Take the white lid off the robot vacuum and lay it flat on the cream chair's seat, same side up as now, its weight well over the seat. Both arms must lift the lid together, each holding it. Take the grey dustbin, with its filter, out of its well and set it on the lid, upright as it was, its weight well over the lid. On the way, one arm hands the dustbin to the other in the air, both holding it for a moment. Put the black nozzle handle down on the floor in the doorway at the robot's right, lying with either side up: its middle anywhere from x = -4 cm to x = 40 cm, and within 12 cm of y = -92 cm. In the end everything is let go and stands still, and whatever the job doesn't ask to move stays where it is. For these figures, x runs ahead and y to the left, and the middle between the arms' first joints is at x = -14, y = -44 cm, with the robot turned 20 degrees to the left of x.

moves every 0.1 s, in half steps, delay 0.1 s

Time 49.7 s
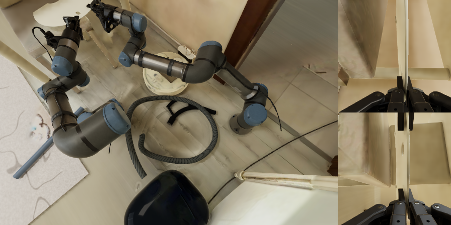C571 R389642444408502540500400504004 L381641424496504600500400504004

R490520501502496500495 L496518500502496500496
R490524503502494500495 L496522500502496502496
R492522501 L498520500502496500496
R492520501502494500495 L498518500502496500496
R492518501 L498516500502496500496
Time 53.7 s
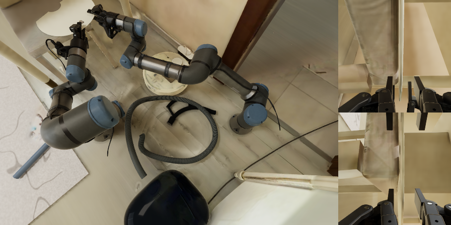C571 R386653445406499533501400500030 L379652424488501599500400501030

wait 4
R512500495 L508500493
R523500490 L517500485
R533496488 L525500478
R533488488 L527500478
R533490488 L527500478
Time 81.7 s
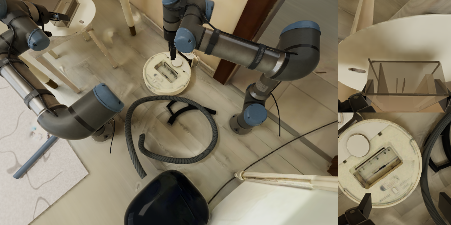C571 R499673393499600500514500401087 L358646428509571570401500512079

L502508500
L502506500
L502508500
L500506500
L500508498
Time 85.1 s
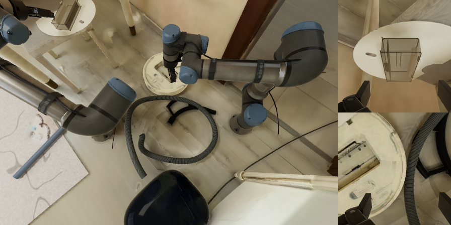C571 R498703372500600500521500402087 L356627410508570571401500511088

R559648396500488500500
R570638405502490500500
R576626417502490500500
R577610431500492500500
R573590447500492500500
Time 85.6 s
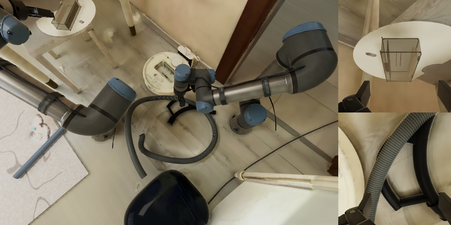C571 R513735350500600500529500404087 L356627410508570571401500511088

R558566462
R537538477
R515516491
R502504496
R498500498
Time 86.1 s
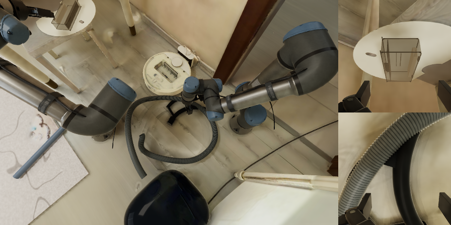C571 R523747344500600500531500405087 L356627410508570571401500511088

hold
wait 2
R504506500500500500470
R508514501500502498470
R512520503500504498472
R512520503500506498489
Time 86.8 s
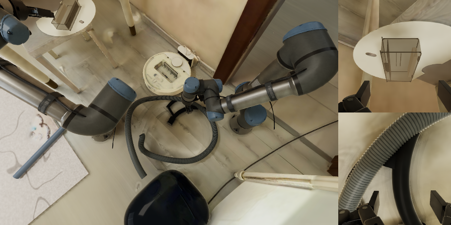C571 R524748344500600500531500405063 L356627410508570571401500511088

R512520503498506500500
R512520503
R510514503500504500500
R506514502
R502514500
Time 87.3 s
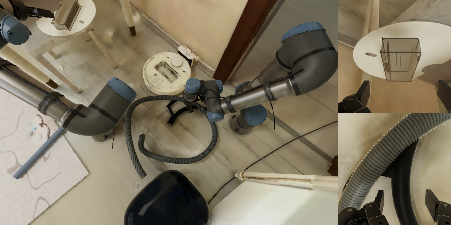C571 R526751344500600500528500404058 L356627410508570571401500511088

R500516500
R500514500
R502514500
R502514500
R502512500
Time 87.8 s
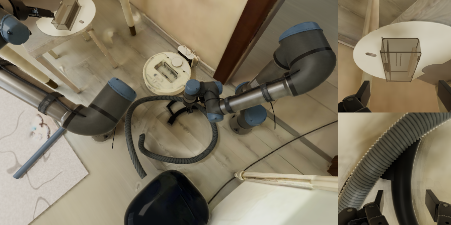C571 R526754344500600500527500404058 L356627410508570571401500511088

R500510500
R502510500
R502510500
R502508500
R500508500
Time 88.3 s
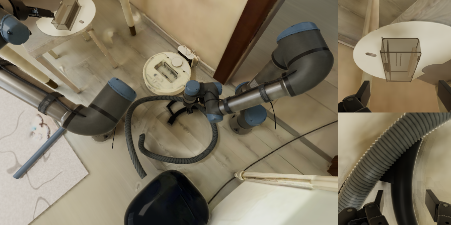C571 R526756344500600500527500404058 L356627410508570571401500511088

R502508500
R502508500
R502506500
R500506500
R502508500
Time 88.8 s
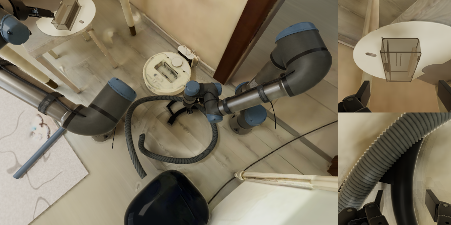C571 R526757344500600500527500404058 L356627410508570571401500511088

R502508500
R502508500
R500508500
R502506500
R502504500
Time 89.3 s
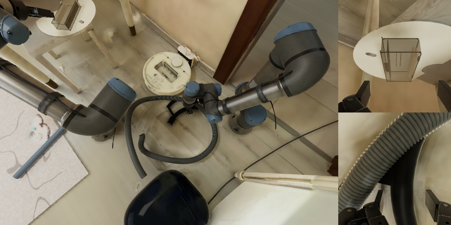C571 R526759344500600500527500404058 L356627410508570571401500511088

hold
hold
hold
R500502500500500500460
R500500500500500500460
R500500500500500500460
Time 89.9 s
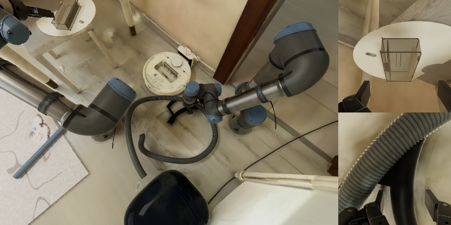C571 R526759344500600500527500404048 L356627410508570571401500511088

R502500500500500500460
R500500500500500500469
R500500500500500500469
R500500500500500500469
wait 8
R500490500
R500480500
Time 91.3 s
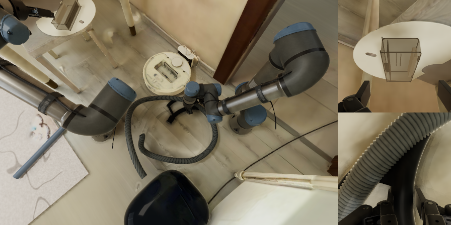C571 R526759344500600500527500404031 L356627410508570571401500511088

R498462500
R498450500
R498422500
R498402500
R501408510498484500490
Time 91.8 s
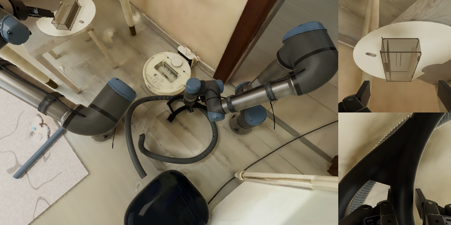C571 R526748344501600500527500404031 L356627410508570571401500511088

R506432522498468500490
R525432548500458500490
R539416565500458502490
R559406574500464502490
R567412570500468500490
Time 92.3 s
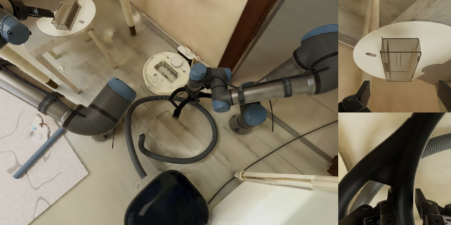C571 R532730353501600500551500414031 L356627410508570571401500511088

R578416557500478500490
R582418551500482500490
R591418536500492502490
R596418529
R599420517
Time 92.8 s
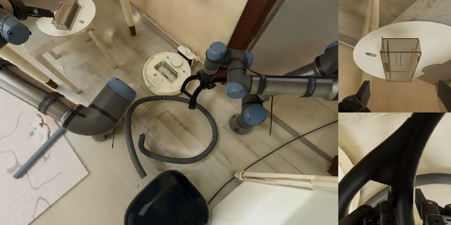C571 R550711365501600500563499422031 L356627410508570571401500511088

R599420509
R600420495
R601420489
R603422477
R600422469
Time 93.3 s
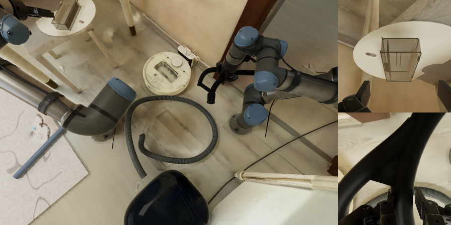C571 R574693365501600500563500422031 L356627410508570571401500511088

R595422457
R591422452
R592422472
R596422495
R602424521
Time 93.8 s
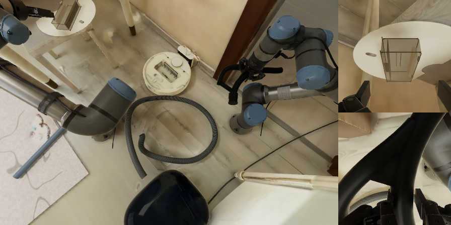C571 R596676357500600500563500422031 L356627410508570571401500511088

R602428529
R606430527
R607430517
R610430500
R610430492
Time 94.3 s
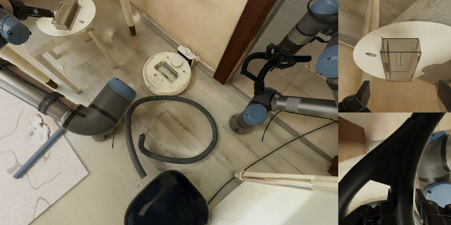C571 R620659362500600500563500422031 L356627410508570571401500511088

R605430477
R600432469
R560458476
R525482490
hold
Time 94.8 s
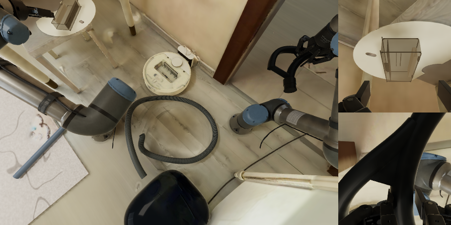C571 R640646357500600500563500422031 L356627410508570571401500511088

hold
R498506504
R495522520498504500490
R491546541500510500490
R490572561500514500490
R489598573500518500490
